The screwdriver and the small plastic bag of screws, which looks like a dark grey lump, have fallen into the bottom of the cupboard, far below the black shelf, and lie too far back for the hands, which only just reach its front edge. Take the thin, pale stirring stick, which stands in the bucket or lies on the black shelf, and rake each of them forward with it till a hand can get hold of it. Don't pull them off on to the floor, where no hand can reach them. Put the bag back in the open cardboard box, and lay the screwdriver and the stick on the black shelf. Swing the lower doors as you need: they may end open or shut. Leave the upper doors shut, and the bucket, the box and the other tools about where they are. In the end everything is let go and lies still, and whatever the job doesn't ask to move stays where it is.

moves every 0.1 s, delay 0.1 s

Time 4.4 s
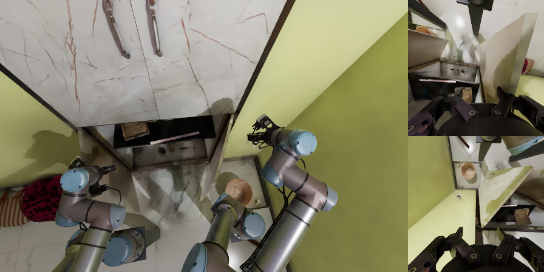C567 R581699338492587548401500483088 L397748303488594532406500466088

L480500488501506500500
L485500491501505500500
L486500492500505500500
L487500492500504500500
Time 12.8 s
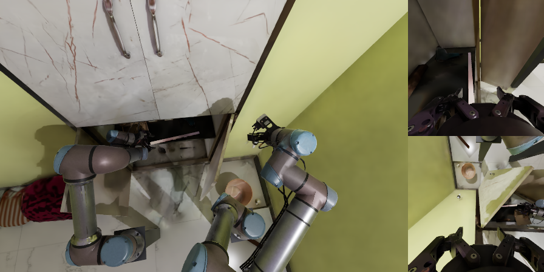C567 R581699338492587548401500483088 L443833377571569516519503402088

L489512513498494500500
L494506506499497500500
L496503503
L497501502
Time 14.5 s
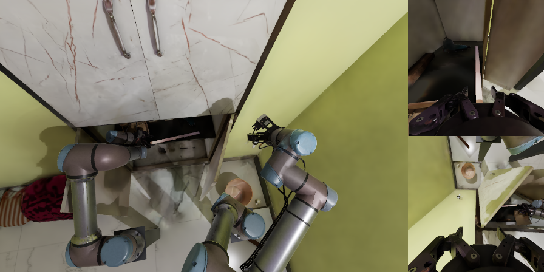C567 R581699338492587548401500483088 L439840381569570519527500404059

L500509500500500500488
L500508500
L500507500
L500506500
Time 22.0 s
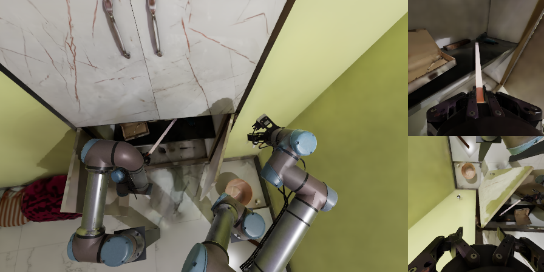C567 R581699338492587548401500483088 L431846358539566564585500448018

L500502499497497502490
L500502499497497501490
L500502499497498501490
hold
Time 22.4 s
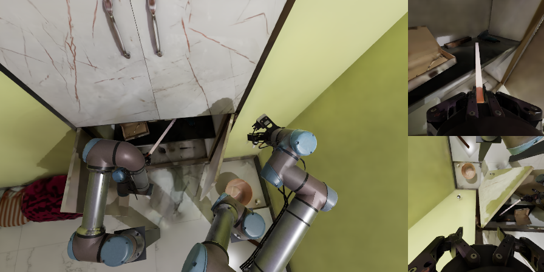C567 R581699338492587548401500483088 L431847357536569563587500450018

hold
hold
hold
hold
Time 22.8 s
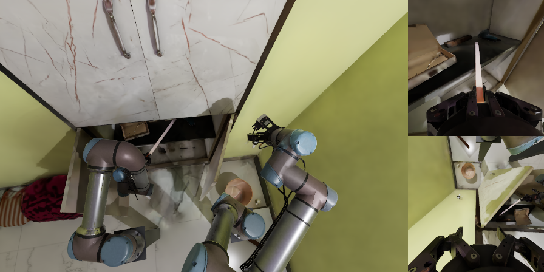C567 R581699338492587548401500483088 L431847357536570562587500451018

hold
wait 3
L500499501501500500527
L500499501501500500527
L500499501501500500527
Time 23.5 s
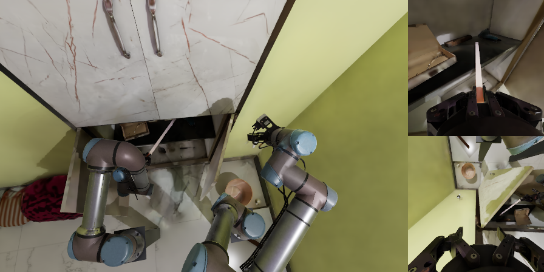C567 R581699338492587548401500483088 L431847357535570562587500451018

L500500500500500500527
L500501500500500500526
L500502499500500500510
hold
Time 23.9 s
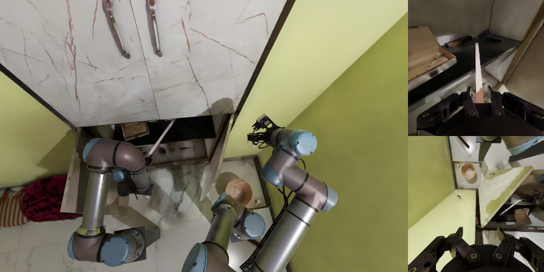C567 R581699338492587548401500483088 L431846357536569563587500451045

hold
hold
hold
hold
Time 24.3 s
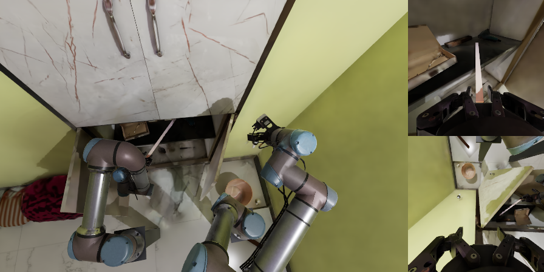C567 R581699338492587548401500483088 L431847357536569563587500451046

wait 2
L500500501502500499500
L500500501505500497500
L501501502510500495500
L501501502514500492500
L501501502518500490500
L501502502521500488500
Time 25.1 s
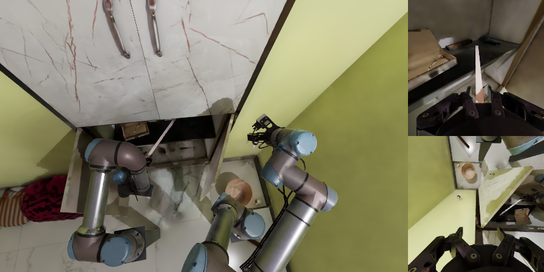C567 R581699338492587548401500483088 L432847358538563568587500451046

L500501501517500491500
L500501500517500490500
L500501500518500490500
L500501500514500492500
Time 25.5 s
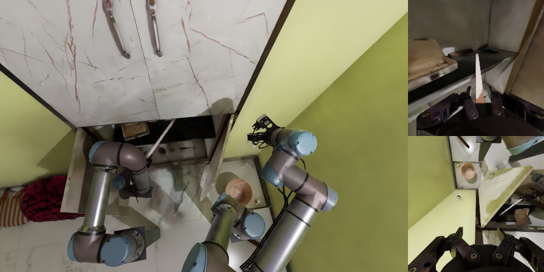C567 R581699338492587548401500483088 L432847358543547577587500451046

L501502500516500491500
L501502500517500491500
L500502500514500492500
L500501500516500491500
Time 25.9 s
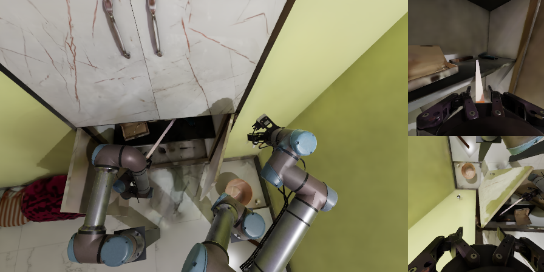C567 R581699338492587548401500483088 L432848359546532583587500451046

L500501501517500491500
L500501501514500492500
L500501501516500491500
L500502500517500491500
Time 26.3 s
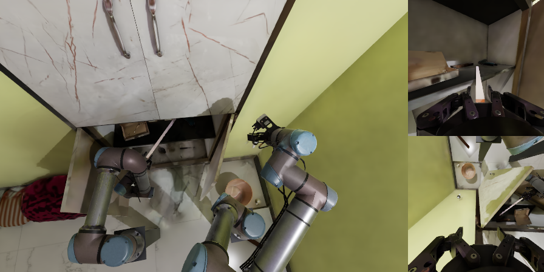C567 R581699338492587548401500483088 L432848359548519586587500451046

L500502500516500491500
L500501500514500492500
L500501500510500495500
L500501500506500497500
